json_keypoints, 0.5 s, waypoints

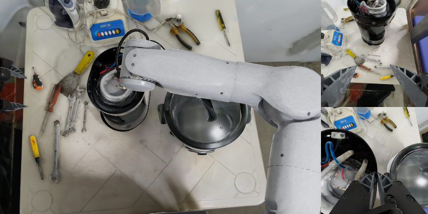R 434 29 270, 21 -4 -98, -20 -98 -1, 3. L 415 365 298, 4 -47 -88, -100 -8 0, 82. Camera 95 10 1150, 29 -2 -96, -6 -100 0
{"right": {"points": [408.2, 33.6, 386.7, 436.3, 40.7, 269.7, 431.5, 17.8, 269.5]}, "left": {"points": [409.9, 421.3, 403.9, 364.5, 361.1, 297.6, 465.8, 369.7, 298.1]}}

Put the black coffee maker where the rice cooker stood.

{"right": {"points": [310.6, 64.5, 381.9, 335.7, 75.4, 264.6, 336.3, 55.5, 264.5]}, "left": {"points": [409.6, 421.3, 403.8, 363.9, 361.0, 297.5, 466.1, 369.9, 298.0]}}
